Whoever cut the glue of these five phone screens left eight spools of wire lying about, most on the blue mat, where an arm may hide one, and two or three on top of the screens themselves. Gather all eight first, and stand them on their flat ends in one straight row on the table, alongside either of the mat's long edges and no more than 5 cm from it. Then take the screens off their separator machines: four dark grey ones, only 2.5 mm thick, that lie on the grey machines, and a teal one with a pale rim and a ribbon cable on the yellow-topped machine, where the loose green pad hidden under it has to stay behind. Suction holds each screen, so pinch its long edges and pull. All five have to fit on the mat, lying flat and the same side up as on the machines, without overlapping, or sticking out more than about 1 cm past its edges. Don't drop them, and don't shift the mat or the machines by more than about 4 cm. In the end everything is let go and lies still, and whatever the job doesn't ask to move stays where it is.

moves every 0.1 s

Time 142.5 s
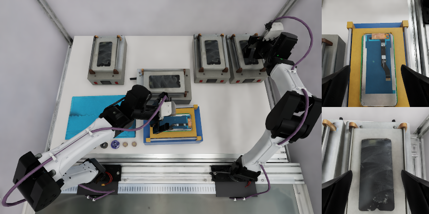C569 R614674392497545589600497504083 L510666300590544503502503400084

R500513504 L500527497497500503500
R500512504 L500527496497500503500
R499515502 L500526496497500503500
R498517501 L499524496497500503500
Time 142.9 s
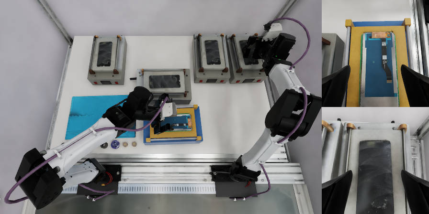C569 R614676393498544590600497504083 L511669300589545503502503400084

R498517500 L499523495498500503500
R498515499 L498521495497500503500
R498515499 L498522495497500503500
R497516499 L497523496497500503500
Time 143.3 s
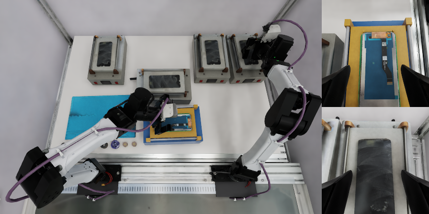C569 R614678394498544590600497504083 L511671300590544503502503400084

R497514499 L497523496497500503500
R497513498 L496521495497500503500
R497511497 L496518495497500503500
R497509497 L496516495497500503500
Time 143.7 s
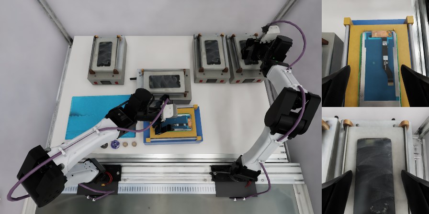C569 R615679394498544590600497504083 L511672300590544503502503400084

R497508497 L496516495497500503500
R497508497 L496516495497500503500
R498507497 L497515495497500503500
R499504498 L498510496498500502500
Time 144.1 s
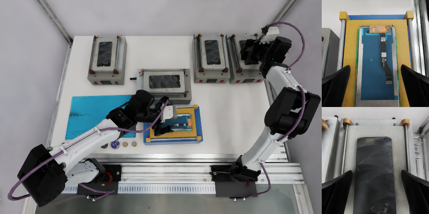C569 R614680394498543590600497504083 L511676299589546503502501400084

R499505497 L499504498
R499505497
R499504497
R499504497
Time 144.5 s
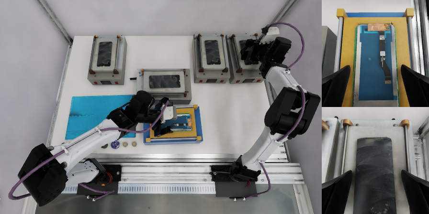C569 R615680394498542591600497503083 L510677299588547502502500400084

R499504497
R499504497
R499504497
R499504497
R499504497
R499504497497501501494 L500499501500500500494
R499504497498501501494 L500500501500500500494
R500504497498501501488 L500502501
R502504497498501500488 L500504501
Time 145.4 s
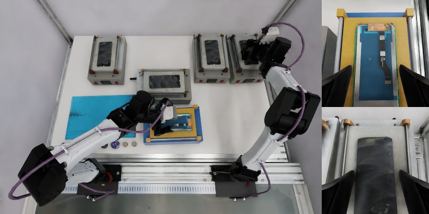C569 R614681394498542591600498504074 L511677299588547502502500400078

R501504497498501500488 L500507501
R501504498498501500488 L500509501
R501504498498501500488 L500508501
R501504498498501500494 L500506501
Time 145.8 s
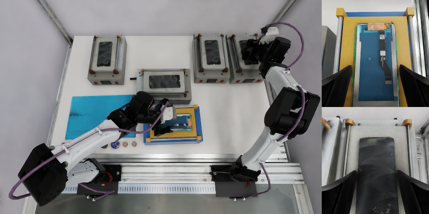C569 R614681394497542590600498504068 L510678299589546502502501400078

R501504498498501500494 L500505501
R501504498498501500494 L500506501
R501503498498501500504 L500506501
R501503498 L500506501
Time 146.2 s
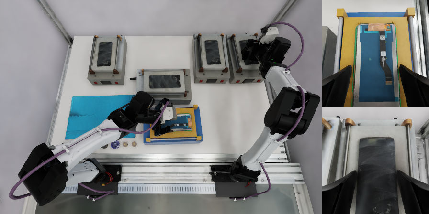C569 R614681394497543590600498504068 L511678299589546503502501400078

R501503498 L500505500
R502502499 L499505500
R502502499 L499505499
R501502499 L499505499
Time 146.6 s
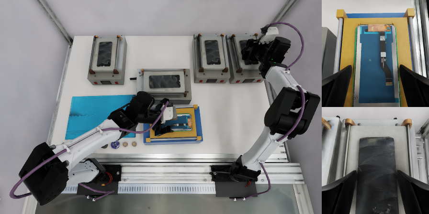C569 R614681394498543590600498504068 L511678299589546502502501400078

R501502499 L499505499
R501502499 L498505500
R501502499 L498505500
R501502499 L498504499
R501502499 L498504499
R500502499 L498504499
R500502499 L498504500
R500502499 L498504499499500502481
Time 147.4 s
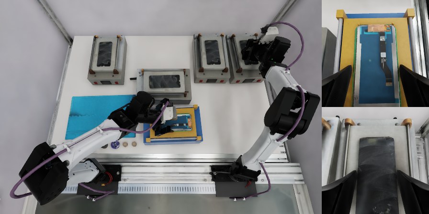C569 R614681394498543590600498503068 L511678299589545502501501400077

R501502499 L498504499499500502481
L498504499500500501485
L498504500500500502486
R500502499 L498505500500499502488
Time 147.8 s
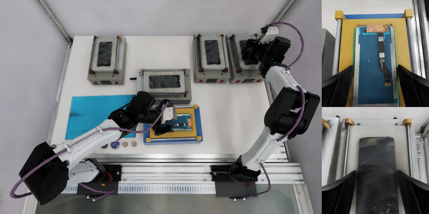C569 R614681394498543590600498503068 L511678299589545501501501400072

L498505500499499502488
R500502499 L498504500499499502488
L497504501
L498504500
L498504500
L498504500
L498504500
R500502499 L498504500
L498504500
L498504500
L498505500499499502514
R500502499 L498505499499499502507
L498505499498499502506
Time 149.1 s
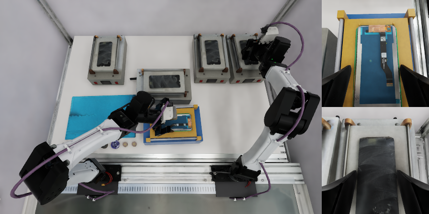C569 R614681394498543590600498503068 L511678299589545502501501400080

L498505497497500502500
L497505498
L498505498
L498505497
L498505497
L498505497
L498505497
R500502499 L498505497
L498505497
R500502499 L498505497
L498505497
L498505497
L498505497
R500502499 L498505497
L498505497497500502500
L498505497496500502500
L498505497494500501500
R500502499 L498505497493500501500
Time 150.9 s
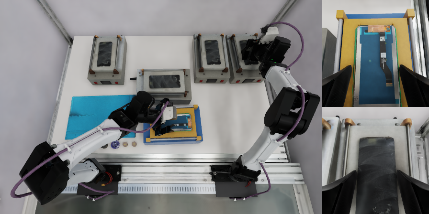C569 R614681394498543590600498503068 L511678299589545501501500400079

L498505498494500502500
L498505497495500502500
L498504497496500502500
R500502499 L498504497497500502500
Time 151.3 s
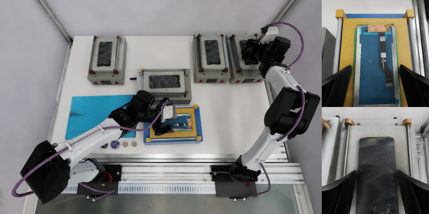C569 R614681394498543590600498503068 L511678299589545500501498400079

R500502499 L498504497497500502500
L498504497497500502500
L498504497497500502500
L498504497497500502500
R500502499 L498504497497500502500
L498504497497500502500
R500502499 L498504497497500502500
L498504497497500502500
L498504497497500502500
L498504497497500502480
L498504497497500502480
L498504497497500502483
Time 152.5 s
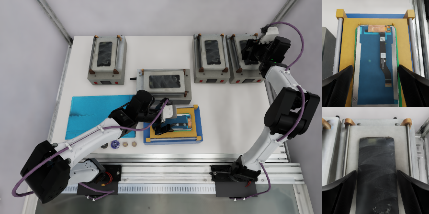C569 R614681394498543590600498503068 L511678299589545501502498400075

L498505497497501502485
L498504497497501502485
L498505497497501502485
L498505497498501502490
L498505497498500502490
L498505497498500502490
L498505497498500502490
L498505497497501502490
L498504497497501502490
L498505497497501502490
L498505497498501502490
L498505497498500502490
R500498500 L500500499
R500494500 L503496500499500502490
R500485500 L504493499
R500475500 L504491500
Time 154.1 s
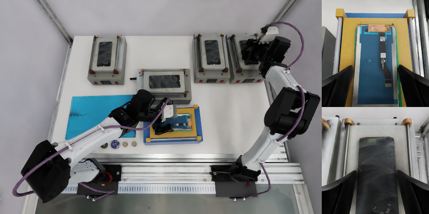C569 R614681394498544590600498503068 L511678299589546500502497400075

R500466500 L504489501
R500459501 L504486501
R500457502504499500500 L504486501
R500452504506498500500 L504486501
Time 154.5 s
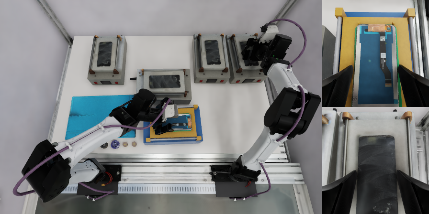C569 R614681392499551586600498502068 L511678299588548500501497400075

R499447506509498500500 L504486500
R499443508510498500500 L504486501
R499442509511498500500 L504486501
R499439510512498500500 L504487502
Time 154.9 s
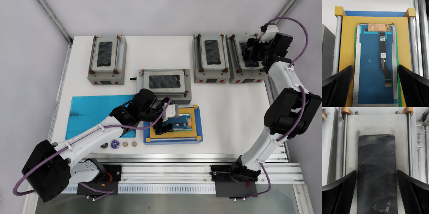C569 R614681390499555583600498502068 L511678299587550500502496400075

R499436512514498500500 L504487502501500497490
R499433513515498500500 L504487502502501496490
R499430514516498500500 L504488502503501496490
R499430516517498500500 L504488502503501496490
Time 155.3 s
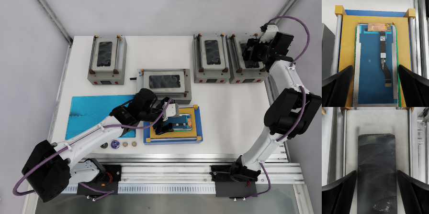C569 R614681389499558581600498502068 L511678299587550500503494400075

R499430517518498500500 L505488501503502496490
R499430518519498500500 L504489502503501496490
R499430519520498500500 L504489502503501496490
R499429520521498500500 L504489502503501496490
